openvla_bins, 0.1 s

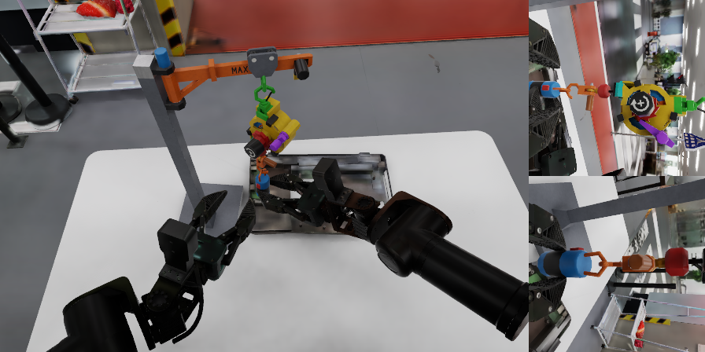R 2 28 853, -77 -22 60, 56 -68 47, 32. L -53 43 709, 37 -64 67, 93 28 -25, 47. Camera 845, -5 -56 -82

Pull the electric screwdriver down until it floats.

129 132 133 128 128 128 0 128 128 128 128 128 128 129
